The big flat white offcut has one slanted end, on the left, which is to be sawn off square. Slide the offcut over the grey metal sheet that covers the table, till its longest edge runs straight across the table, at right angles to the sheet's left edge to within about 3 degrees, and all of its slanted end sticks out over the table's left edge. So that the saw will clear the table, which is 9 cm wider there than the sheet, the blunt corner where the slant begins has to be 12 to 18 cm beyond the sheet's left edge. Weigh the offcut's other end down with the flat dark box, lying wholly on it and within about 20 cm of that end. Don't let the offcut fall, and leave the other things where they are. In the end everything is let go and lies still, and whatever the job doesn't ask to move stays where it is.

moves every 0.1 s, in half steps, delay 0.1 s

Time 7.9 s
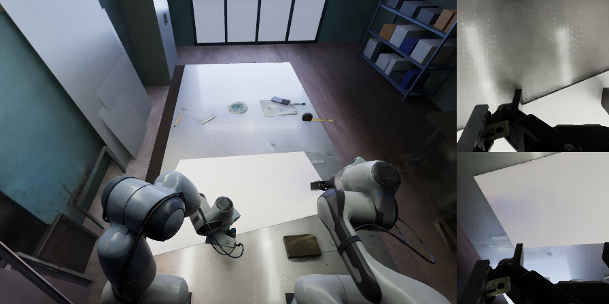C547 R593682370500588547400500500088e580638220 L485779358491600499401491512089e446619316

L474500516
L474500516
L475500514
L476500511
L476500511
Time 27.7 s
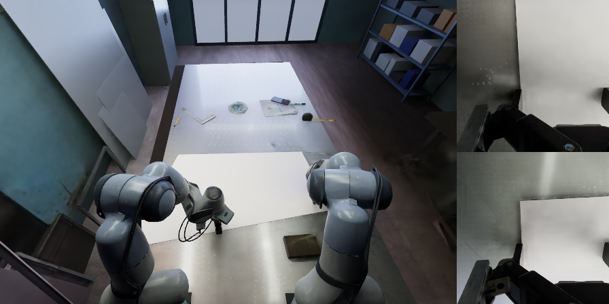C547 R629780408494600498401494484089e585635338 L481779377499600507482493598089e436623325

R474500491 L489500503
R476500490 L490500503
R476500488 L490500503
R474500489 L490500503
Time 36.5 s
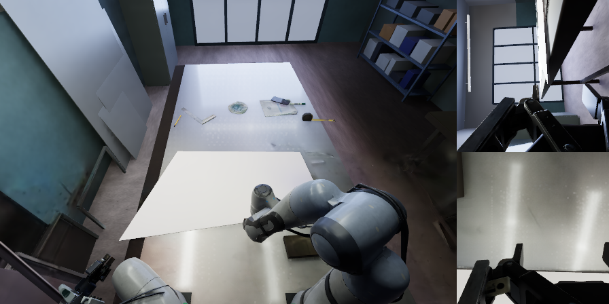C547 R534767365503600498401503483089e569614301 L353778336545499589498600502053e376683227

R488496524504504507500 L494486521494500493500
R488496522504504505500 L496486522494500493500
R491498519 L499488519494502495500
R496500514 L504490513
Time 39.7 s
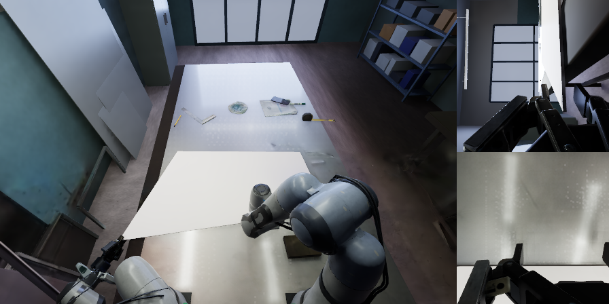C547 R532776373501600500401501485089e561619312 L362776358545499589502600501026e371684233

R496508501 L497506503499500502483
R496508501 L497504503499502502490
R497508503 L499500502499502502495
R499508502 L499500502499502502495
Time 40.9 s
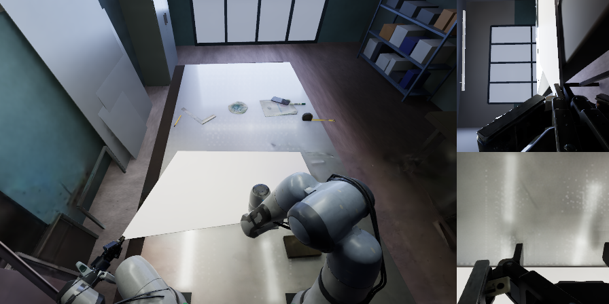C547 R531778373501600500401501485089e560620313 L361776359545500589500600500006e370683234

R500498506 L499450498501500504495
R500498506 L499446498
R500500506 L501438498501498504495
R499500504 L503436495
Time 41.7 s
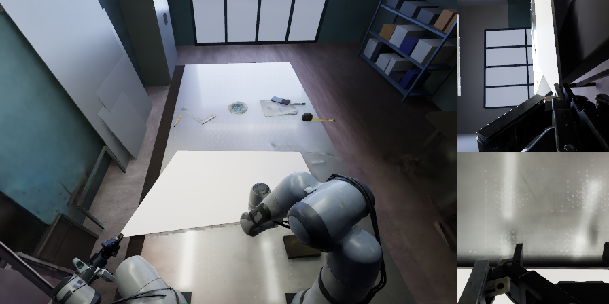C547 R531777375500600500401500485089e560620313 L361771360547505588496600497006e370676236

R501502502 L502442493506496500495
L502442493506496500495
L502448493506496498495
L500454494506496498495
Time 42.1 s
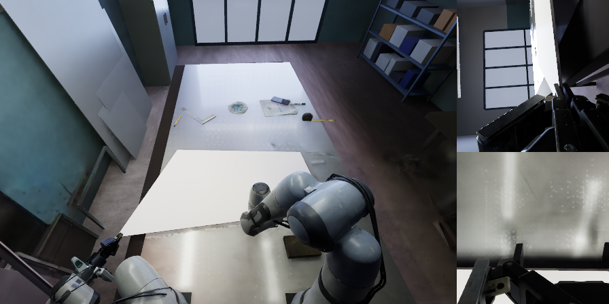C547 R531777376500600501401500485089e560620314 L361768360547506588494600497006e371673235

L500460494505496496495
L500462494507496496495
L500462494507496496495
L500462494507496496495
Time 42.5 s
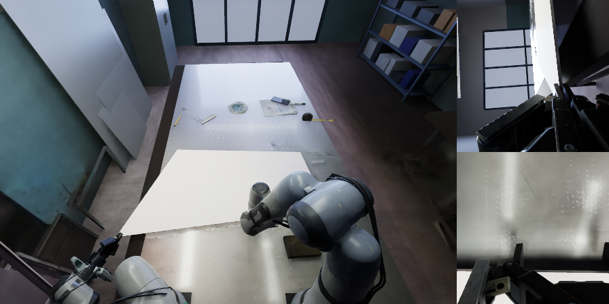C547 R531777376501600500401500485089e560620314 L361767360547506588494600497006e372672235

L500466494505496496495
L500474494505496496495
L498484494
L497492497
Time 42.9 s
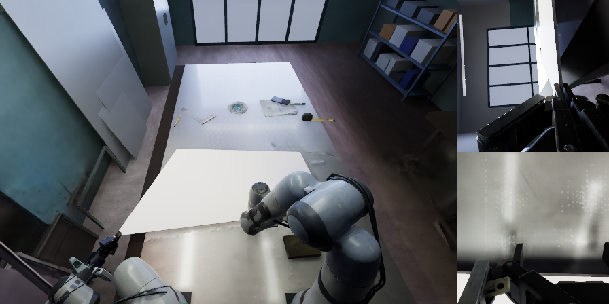C547 R531777375501600499401501485089e560621314 L362763359545503589494600499006e374672233

L496498499
L494500502
L494500502
L494500502
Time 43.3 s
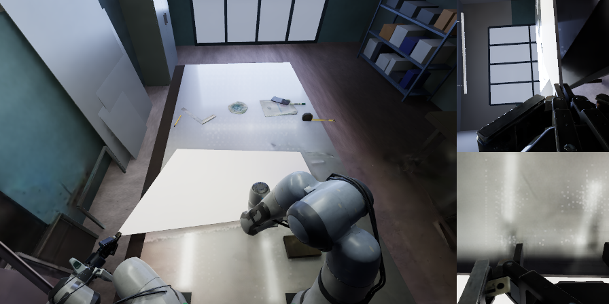C547 R531777375501600499401501485089e560621314 L362763359544503590495600499006e375672231

L494500502
L494502502
L494502502
L494502500
L496502501
L496504501
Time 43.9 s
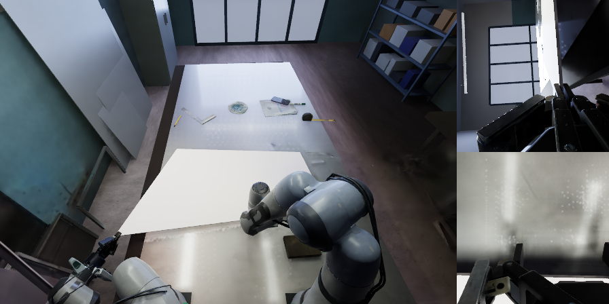C547 R531777375501600499401501485089e560621314 L362762359545502589495600500006e375672232

L498504501
L501504502
L501504502
L502504499
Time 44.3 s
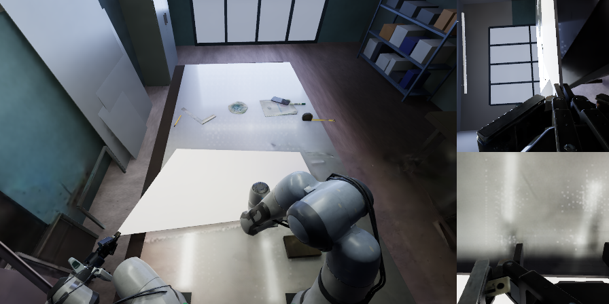C547 R531777375501600499401501485089e560621314 L361762359545503589496600499006e374672232

L502504499
L502504499
R494500500 L496504501
R489500499 L490502501
R477500499 L478502502
R468500497500502500500 L467500501500496500495
R453500495 L451502502
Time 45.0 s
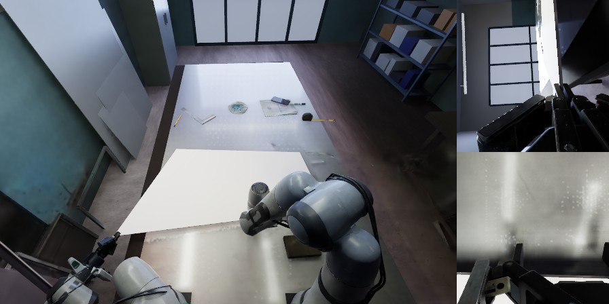C547 R530777375500600499401500484089e560621314 L360762359545503589495600499006e374672232

R440502495500506500500 L439502504500494500495
R425504493500508500500 L423500506502492499495
R416506492502510499500 L412500507502490499495
R410506491502510499500 L405500510502490499495
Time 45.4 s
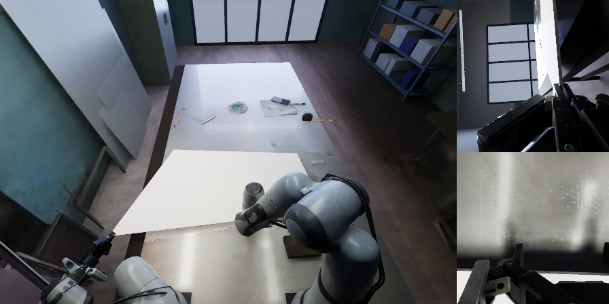C547 R522777374500600499401500484089e558621314 L353763359544504590495600498006e372672234

R410506491501510498500 L403500510504488499495
R410506491501508498500 L401500511504488499495
R412506493501508498500 L401500511504488499495e479532519
R414506492501508498500 L401500511504488499495e479532521
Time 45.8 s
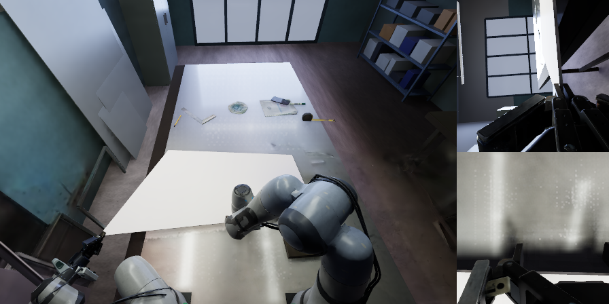C547 R509777372499600499401499486089e553623313 L340763359540504591494600498006e370674236

R414506492501508498500 L400500509504488499496
R414506492501508498500 L402504506503490497495
R414506492501508498500 L401506504503488497495
R414506490501508498500 L399508505503488497495
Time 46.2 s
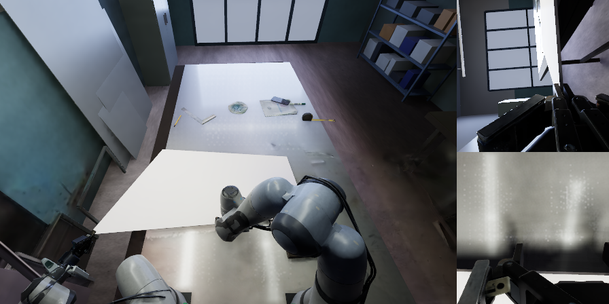C547 R496776370499600499401499488089e548625313 L328762361537503593494600499006e367677240

R414508492503508497500 L399510505503488497495
R414508492503508495500 L399510503503488497495
R414508492503508495500 L399510503503488497495
R414508492503508495500 L399512503501488498495e478540532
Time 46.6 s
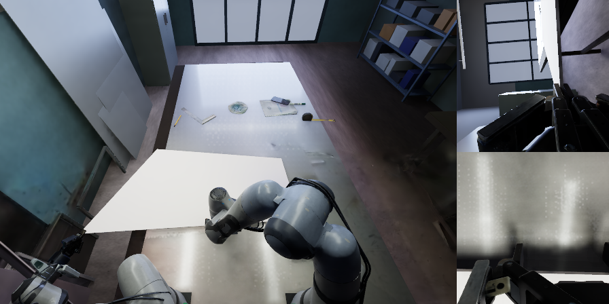C547 R484776367499600498401498490089e543627313 L315762361534503594494600499006e364681243

R415508494503508497500 L399512503501488498495e477540534
R417508494503508497500 L399512503501488498495
R424508496503508497500 L403512504501488498495
R441508499505508494500 L421512501501490498495
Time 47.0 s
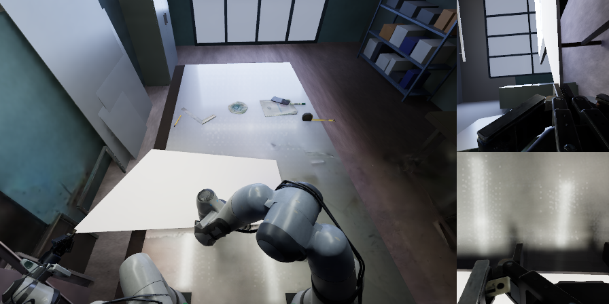C547 R471777365498600498400498491089e538630313 L303761362530502595494600499006e361685248

R450508500505506494500 L431514500501490498495
R457506502505506494500 L441516497501490496495
R462506505505506496500 L444516496501490496495
R473504506505506496500 L455516495501492496495
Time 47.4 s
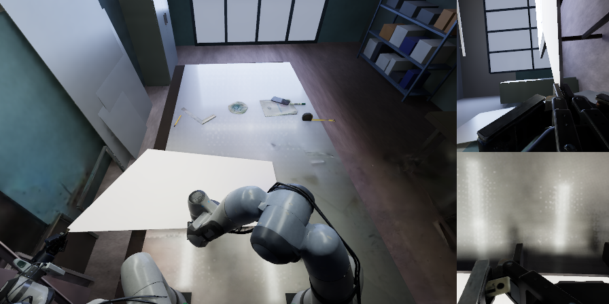C547 R463777363499600497400498493089e534633313 L295761363528502596494600500006e359688252

R476504505505506496500 L459514496501492496495
R478504504505506494500 L461514495499492496495
R478504504505504494500 L461514495499492496495
R478504502505504496500 L461514495499492498495
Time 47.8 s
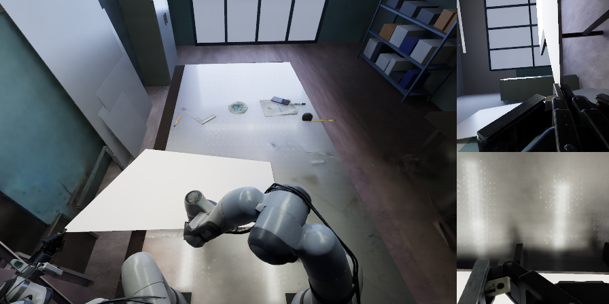C547 R460777363499600497400498494089e532634313 L291761363527501596494600500006e359690253

R478506504505504496500 L463514496499494498495
R478506504505506496500 L463516496499494498495e493518519
R485506505505506496500 L469516495499494498495e494516516
R489504505507504496500 L474516495499494496495
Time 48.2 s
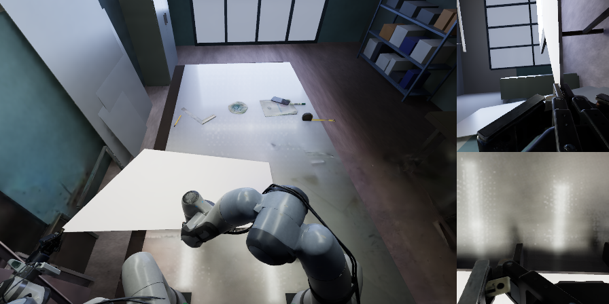C547 R457777362498600497400498494089e531635313 L288761363526501596494600500006e358691255

R493504506507504496500 L477516494499494496495
R496504507507504496500 L481514493499494498495
R498504507507504496500 L481514493499492498495
R498504509507504496500 L483514493499492498495
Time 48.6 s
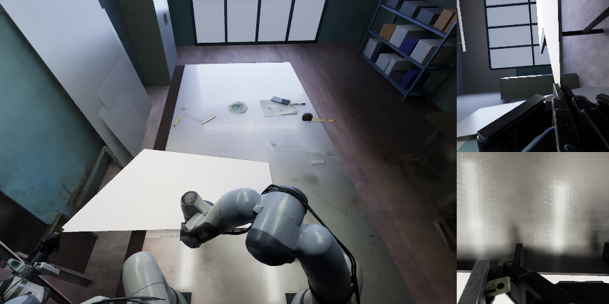C547 R456777362498600497400498494089e531635313 L287761364527501596494600500006e358691256

R498504509505504496500 L484512494499494498495
R500502508505504496500 L486510496
R500502508 L489506499
R502500508 L492502502
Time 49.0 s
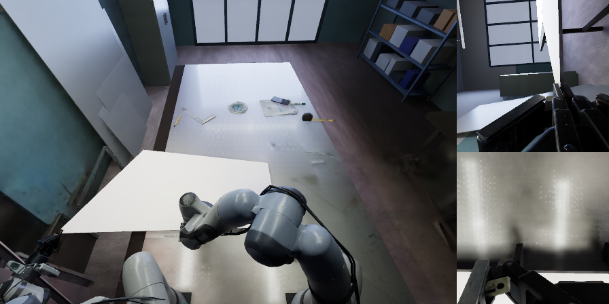C547 R456778362500600499400500495089e530636312 L286763362525501597495600500006e358692256

R505498509 L494500502
R505498509 L497498503
R504498507 L496496501
R504498507 L496496501
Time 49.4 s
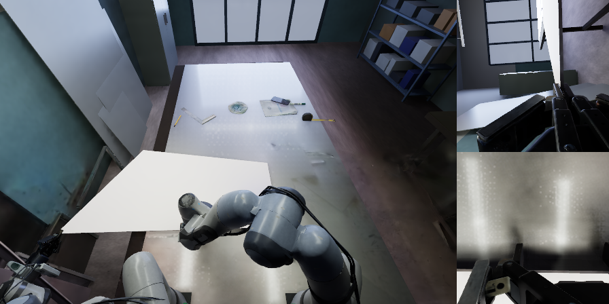C547 R456778362500600500400500495089e530636312 L285764363524501597495600500006e358693256

R504498507
R504498505
R504498505
R503500503
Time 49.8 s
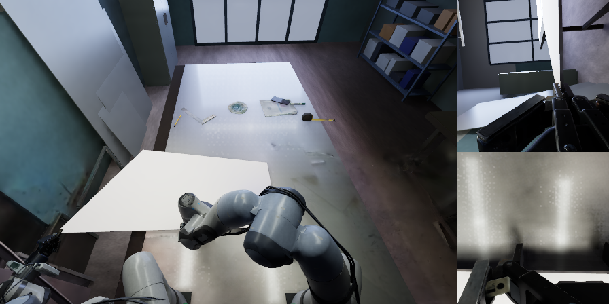C547 R456778363500600500400500496089e530636312 L285763363524501597495600500006e358693256

R503500503
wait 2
L503500497
L504500499
L504500499
R501496496 L504514499499500498495
R501494489 L504528499
R502474485 L504550499500500494495
R501456481 L504566499500500494495
R501456481 L505558503502502493495
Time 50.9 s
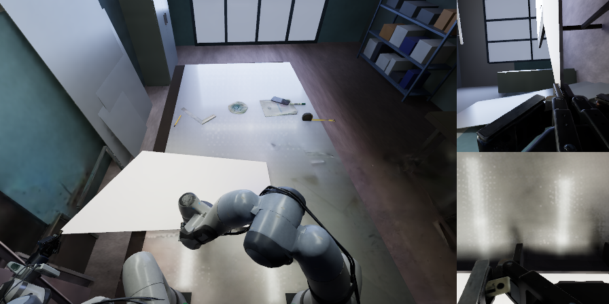C547 R456777363501600500400501496089e530636312 L284767362522502597497600499006e357695257

R500442479 L506550505e493536531
R499440477 L508540506e491526534
R503442474 L508536506
R503450468 L507526508
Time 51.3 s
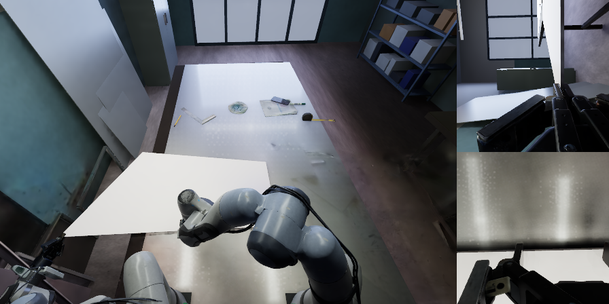C547 R456771365500600501400500497089e532634311 L284773362522500598500600500006e357699259

R504462463 L507520508500504500495
R505470461 L509518508
R505474461 L509518508
R505474461 L511518507
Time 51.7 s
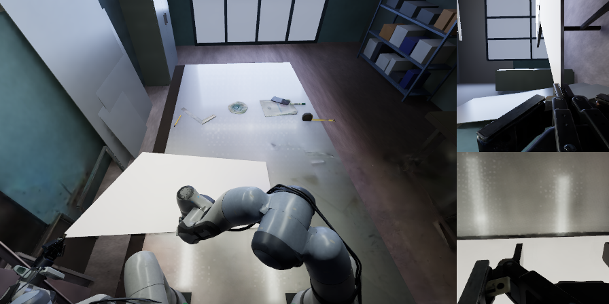C547 R456766365500600501400500497089e534631310 L284775362523500597500600499006e357701261

R505472461 L511518507e493502527
R503472462 L511518507e494500529
R503478462 L511514507500504500540
R503484462 L511514507499504502540
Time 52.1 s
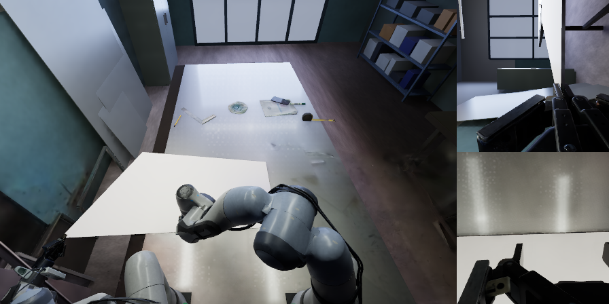C547 R456763365500600501400500497089e535630309 L284776362522498597502600501006e356702262

R505488461 L512514505497504503540
R505492461 L520524504495506504530
R502492464 L527532507492506502517
R498492471 L528532508494506502500
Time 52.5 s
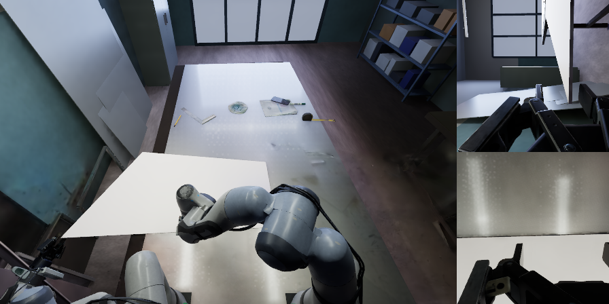C547 R457763363501600501400501497089e536629308 L282774362521497598502600503047e356702263

R497494482 L521524506495504504500
R498498494 L513512502
L506502498
R499504504 L503498497
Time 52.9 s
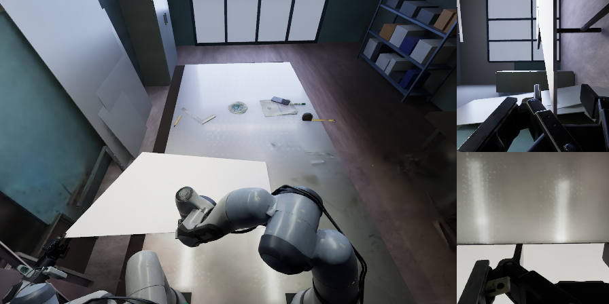C547 R457762360500600500400500496089e537628307 L285778363524500597500600500049e356702265

R497504505 L501496498
R497504505
R497504505
R497504505
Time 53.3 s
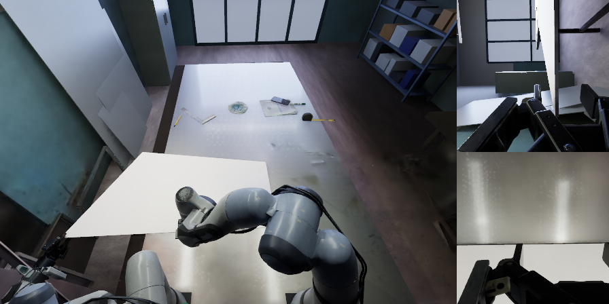C547 R457762360500600500400500496089e537628307 L285777363524500597500600500049e356701265

R497504505
R497504503
R496504501
R496504501
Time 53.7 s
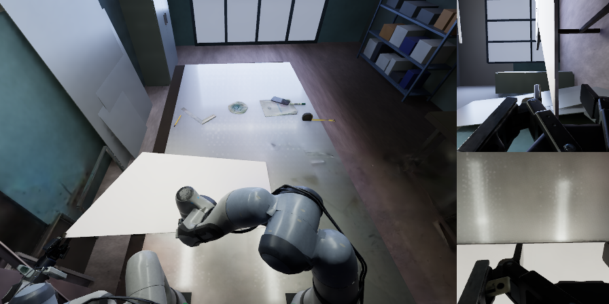C547 R457762360500600500400500496089e537628307 L286777363524500597500600500049e356701265

R496504501
R496502501
R494502502
R494502502
R494500502
R496500501
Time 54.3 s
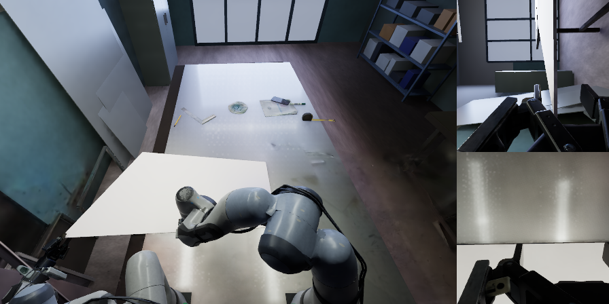C547 R457762360501600500400501496089e537628307 L285778363524500597500600500049e356701264

hold
hold
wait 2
R521496500498500501500 L497500484
R543494504497500503500 L495500468
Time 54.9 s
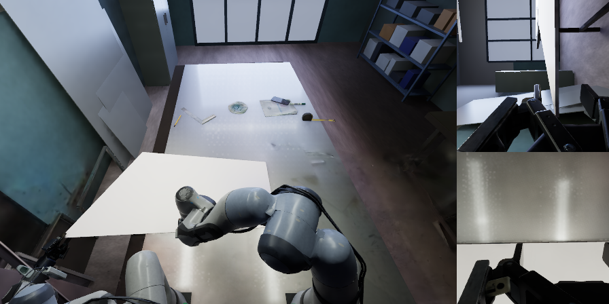C547 R456762360500600500400500496089e537628307 L285777363523500597500600500049e356701264

R585488506493498504500 L495492447500502500500
R623480507492496507500 L498486432498506501500
R662468506493496511500 L519464430494512502500
R690458500491496513500 L537448435491518505500
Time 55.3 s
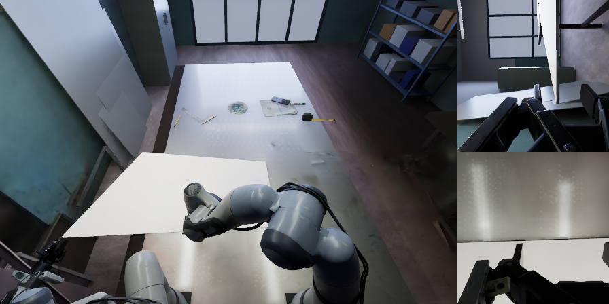C547 R468763364499600496400499498089e543625308 L283775355521498598500600502049e357698260

R708454492492496515500 L573426459483524507500e508374477
R715452486492496515500 L603410482478530511500e514336485
R711454481494498514500 L643406503472536512500
R706458478494498514500 L670408518471538515500
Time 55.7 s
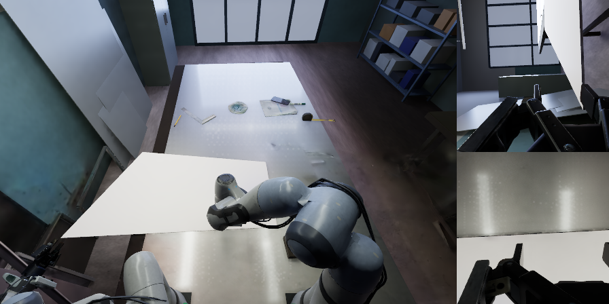C547 R494759367494599490400494498089e556618305 L289765352528502596497600499049e358687257

R689464475496498514500 L692426526469536515500
R673468471495496512500 L703444531468534518500
R651472468495496512500 L707460536468534518500
R631474465493496511500 L706468539470532517500
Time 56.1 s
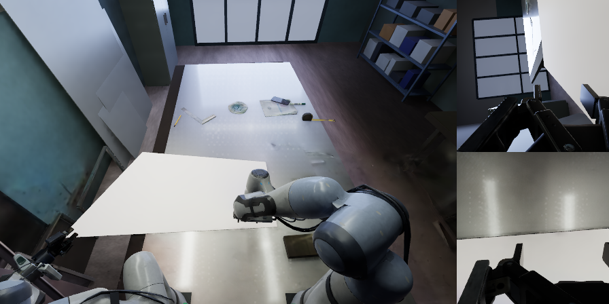C547 R523756368490599487401489499089e570613298 L314752359544514589489599490049e363662259

R617478465495496510500 L701476538472532519500
R609480466495496510500 L695476538473530521500e585360577
R605482467497496509500 L689476533475530520500e595368587
R604482465497496509500 L683476533475528520500
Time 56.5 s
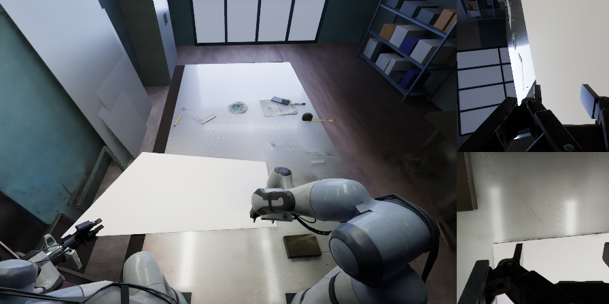C547 R541754366486598483401486500089e578612293 L346749367556527578480596481049e373643266

R600484464496496507500 L681476534475528522500
R599484462498494507500 L679476534475526522500
R595486461499492504500 L678476530478526523500
R590486461499492504500 L677478527478526523500
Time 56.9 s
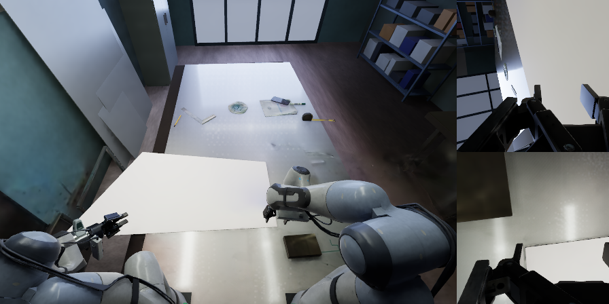C547 R557753365481596480402481502089e583611289 L380746373565538565471592475049e389626278

R586488460499492504500 L675480521478528525500
R582488459499492504500 L673484519478528525500
R577490458499494504500 L674484517479528527500
R573492457499494504500 L676482516480530525500
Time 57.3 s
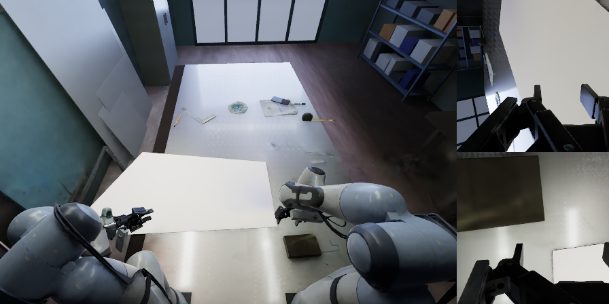C547 R568752362480595478402480502089e586611286 L406745375570546555464589471049e408617290

R568492457499492504500 L677482514481530527500e793492571
R565494458499492504500 L677482514483532528500e788514527
R560494457501492504500 L683474519487530525500
R556496458501492504500 L690464523489530520500
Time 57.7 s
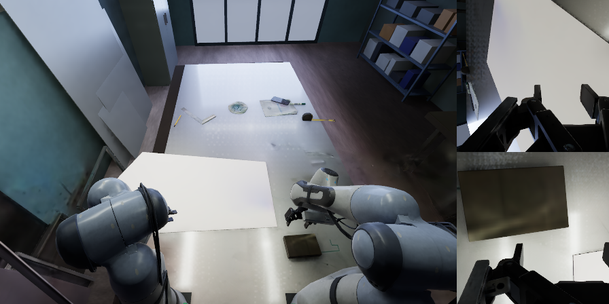C547 R580752359478595476403478503089e589611284 L437748374571559538451580466049e445615300

R554498459501492502500 L694460519491530517500
R550500458501492502500 L699460518490530515500
R548504459499492504500 L708462511491530513500e627548372
R546506459499492504500 L716462504491530511500e591542371
